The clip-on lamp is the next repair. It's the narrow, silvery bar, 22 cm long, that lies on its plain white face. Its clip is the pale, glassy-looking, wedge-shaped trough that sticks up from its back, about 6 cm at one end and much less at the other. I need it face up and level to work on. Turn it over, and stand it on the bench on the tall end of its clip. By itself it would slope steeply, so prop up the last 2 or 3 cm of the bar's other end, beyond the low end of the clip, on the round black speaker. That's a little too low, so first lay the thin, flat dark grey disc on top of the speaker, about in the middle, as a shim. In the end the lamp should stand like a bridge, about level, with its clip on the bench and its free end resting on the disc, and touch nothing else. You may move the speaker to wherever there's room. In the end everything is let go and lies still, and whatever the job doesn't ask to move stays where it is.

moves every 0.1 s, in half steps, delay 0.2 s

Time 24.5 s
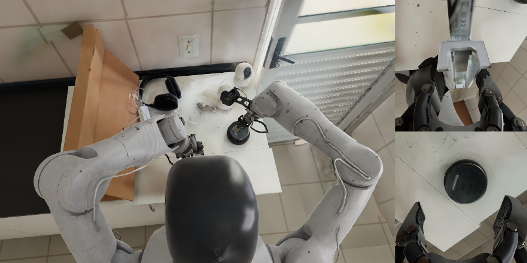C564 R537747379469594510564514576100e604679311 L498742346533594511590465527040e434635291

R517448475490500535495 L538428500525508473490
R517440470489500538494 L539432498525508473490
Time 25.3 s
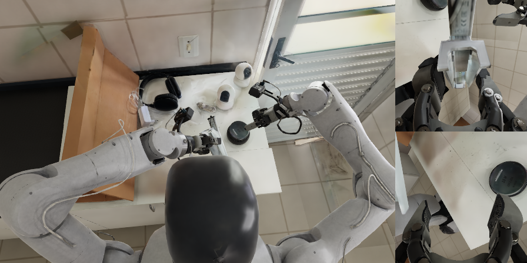C564 R542722366425566494543555571084e619685298 L514714347568564535569428497040e418633280

R517436455488498536500 L534456498523506474490
R516442458490498535495 L531460497523506474490
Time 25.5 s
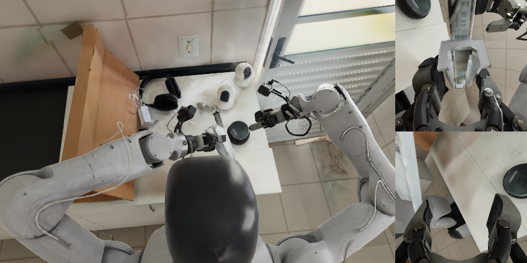C564 R543714361417555491535564569081e622687294 L518708347576553538561422488040e416633280

R515446460490500535500 L529462496522508472490e487520525
R511454462488500536500 L525470497522508472490e491524533
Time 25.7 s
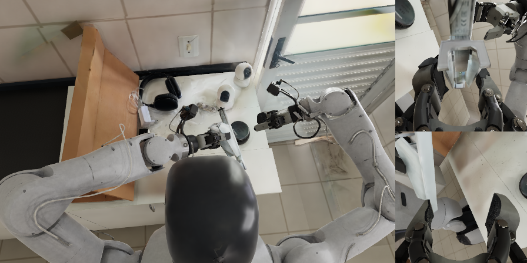C564 R545707357410542488525570567077e624688290 L521702347581541541552418479040e415635282

R509460463488498536500 L523474496522508472490
R505474473491498528500 L515486495517506479490
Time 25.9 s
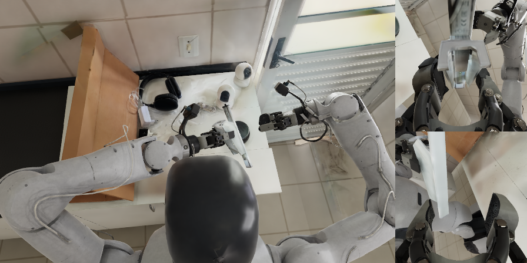C564 R546700353405529487515576564075e626690287 L524698347586529541543415469040e415636284

R504488485493498519500 L508496499511504486490
R501492488493500514500 L506496499510504489490
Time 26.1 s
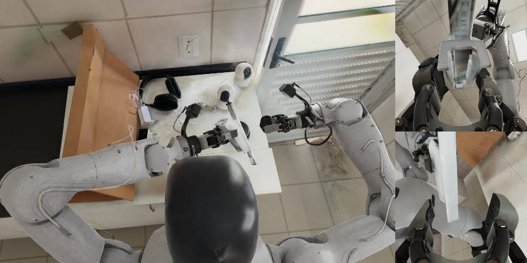C564 R547696350402517485504579561075e628692285 L526695347590517541534414461040e415638288

R499494489495500513500 L504496500508502490490
R500494491497500512500 L503496503507502490490
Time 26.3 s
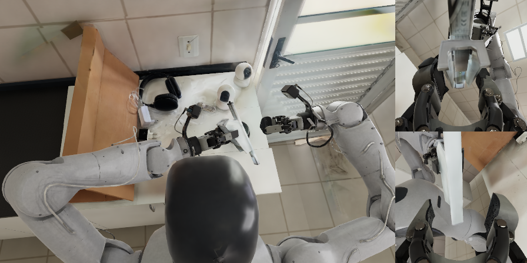C564 R548695349402510484499581559075e628693283 L527694346591510540529415457040e415640290

R499496492495498518500 L503496501511504486490
R496494491491498524500 L503494503518504481490
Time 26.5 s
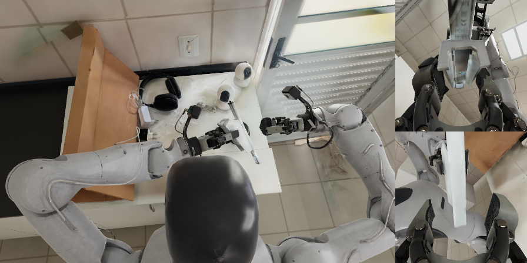C564 R548694348401505484495581558075e629694283 L528694346592506539525415454040e416641292

R497504493492498517500 L501502502509502487490e486538533
R500508496496500506500 L499504503e479526516
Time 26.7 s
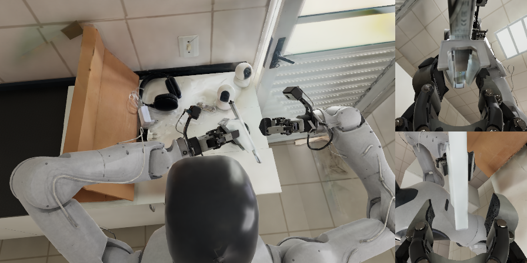C564 R548692347401497484488581557075e629695282 L528692346593498537519417448040e417643294

R501504497 L499496503
hold
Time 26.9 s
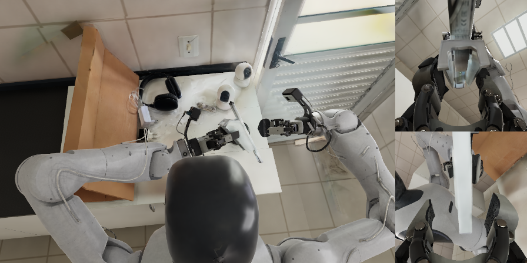C564 R547692346402492483484582555075e629696282 L528693346593494537516417446040e416646297

hold
L500496500
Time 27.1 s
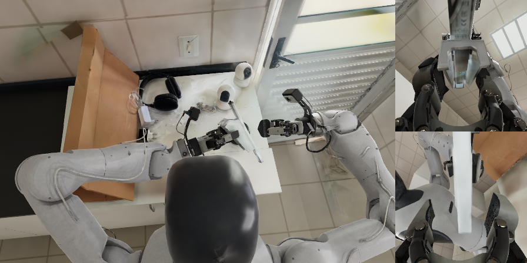C564 R547692346402491483484582555075e629696282 L528693346593494537516417446040e415647297

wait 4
R481506491503500501500
R465510485506498504500
R471508485506496504500
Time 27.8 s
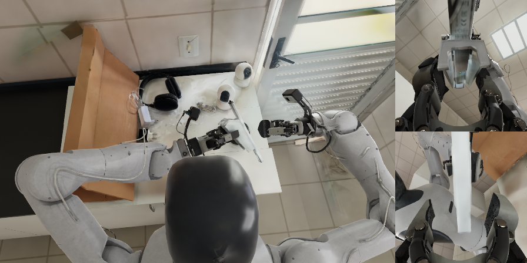C564 R547693346402491484484582555075e629696282 L528693347593493537515417446040e415647297

R476508487
R475506489
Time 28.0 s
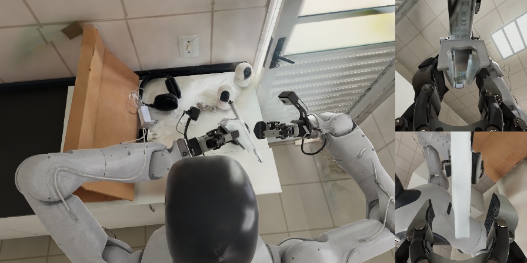C564 R544694345402490483482580557075e629696282 L528693347593493537515417446040e415647297

R477506488
R482504490
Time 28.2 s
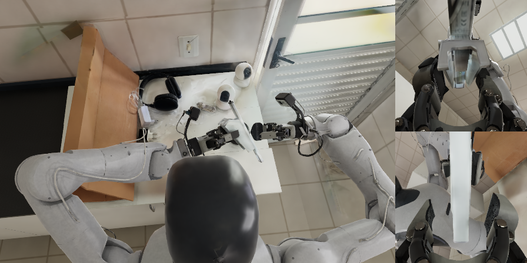C564 R541694343402490483482580557075e629696282 L528693347593493537515417446040e415647297

R490504492
R493502494
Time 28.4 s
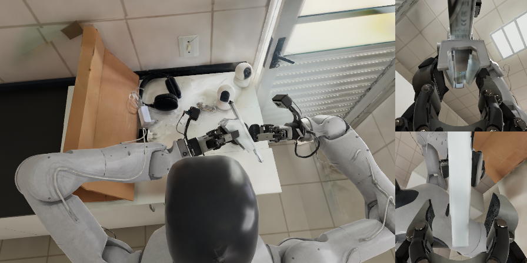C564 R539695343402490482482580557075e629696282 L528693346593493537515417446040e415647297

R491502495
R489502494
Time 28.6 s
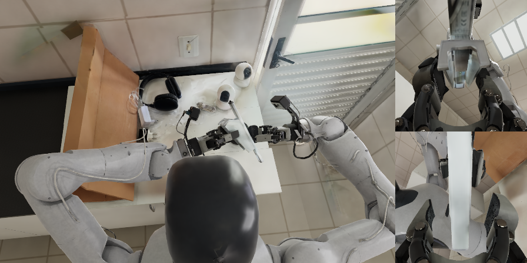C564 R538695342402490482482580557075e629697282 L528693346593493537515417446040e415647297

R488502492
R490502493
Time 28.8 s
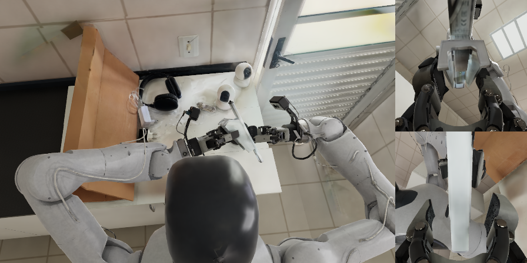C564 R537695341402490482482580557075e629697282 L528693346593493537515417446040e415647297

R494502496
R497502499500500500460
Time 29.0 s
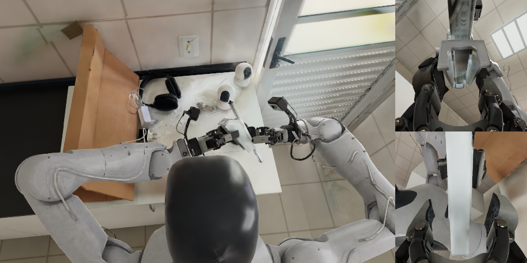C564 R536695341402490482482580557075e629697282 L528693346593493537515417446040e415647297

R499500498500500500460e501510497
R499500498500500500460e501510497
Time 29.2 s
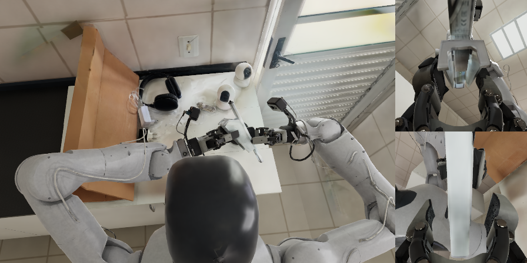C564 R535696340402490482482580557068e629697282 L528693346593493537515417446040e415647297

R500500500500500500460
R500500500500500500468
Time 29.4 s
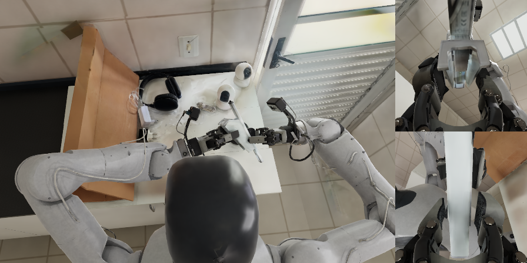C564 R535696340402490482482580557038e629697281 L528693346593493537515417446040e415647297

R500500500500500500468
R500500500500500500468
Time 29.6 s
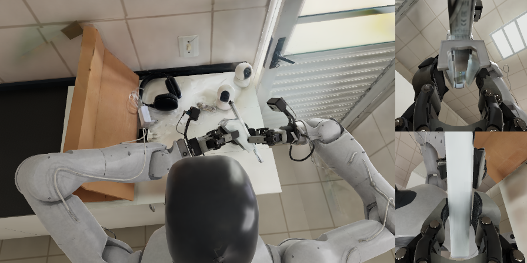C564 R535696340402490482482580557033e629698281 L528693346593494537516417446040e415647297

hold
hold
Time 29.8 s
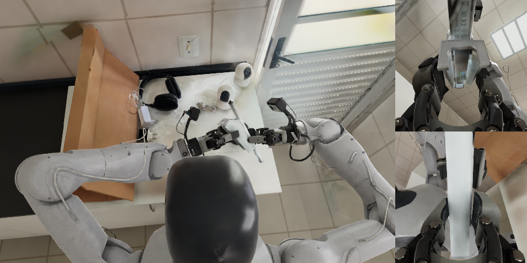C564 R535696340402490482482580557033e629698281 L528693346593494537516417446040e415647297

hold
hold
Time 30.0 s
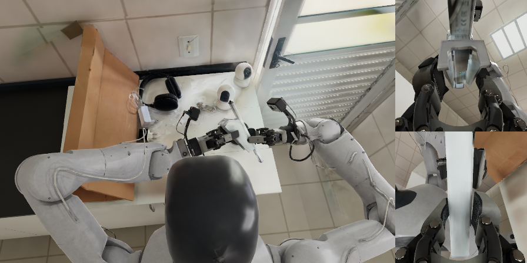C564 R535696340402490482482580557033e629698281 L528693346593494537516417446040e415647297

L500500500500500500535
L500500500500500500535
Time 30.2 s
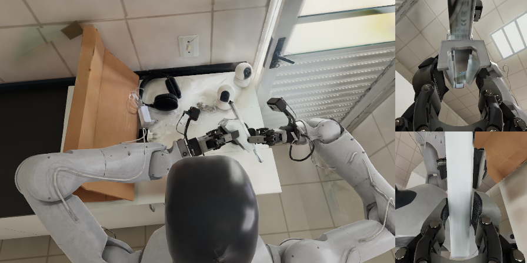C564 R535696340402490482482580557033e629698281 L528693346593494537516417446040e415647297

L500500500500500500531
L500500500501500502511
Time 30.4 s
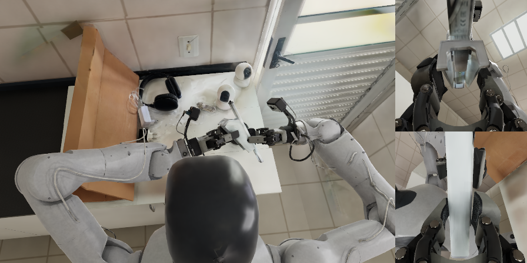C564 R535696340402490482482580557033e629698281 L528693346593493537515417446054e415647297

hold
hold
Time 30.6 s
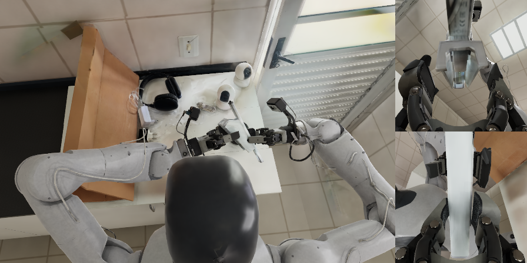C564 R535696340402490482482580557033e629698281 L528693346593493537515417446074e415646297

hold
hold
